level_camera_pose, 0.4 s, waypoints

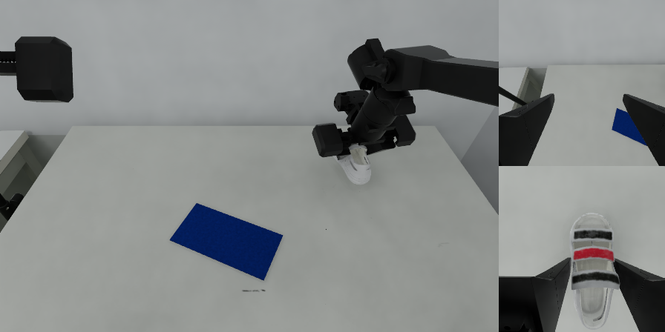R 211 440 489, -5 95 31, 98 -1 18, 47. L -278 194 351, 1 63 77, 100 1 -2, 86. Camera 523, -1 69 72, 100 1 0
R553610372495595531598499518047 L430548338501563577600501498086

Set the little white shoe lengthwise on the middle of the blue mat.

R524610362484595526585499553041
